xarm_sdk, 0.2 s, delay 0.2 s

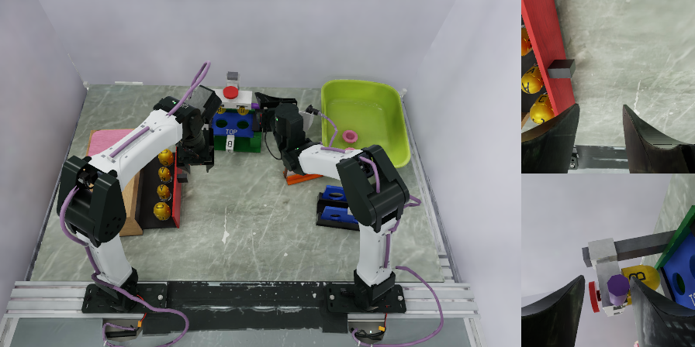R 510 -30 189, 96 19 -19, -20 2 -98, 45. L 314 136 142, 27 2 -96, 5 -100 -1, 44. Camera -178 0 946, 51 -3 -86, -1 -100 4
right.set_servo_cartesian([509.6, -29.8, 189.1, -101.1, 3.5, -79.3])
right.set_gripper_position(425)
left.set_servo_cartesian([314.1, 136.3, 141.7, -179.7, -15.4, 2.6])
left.set_gripper_position(419)

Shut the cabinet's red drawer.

right.set_servo_cartesian([455.0, -42.7, 189.0, -102.4, 2.7, -78.4])
right.set_gripper_position(427)
left.set_servo_cartesian([329.0, 128.4, 91.6, -179.5, -19.2, 3.7])
left.set_gripper_position(420)
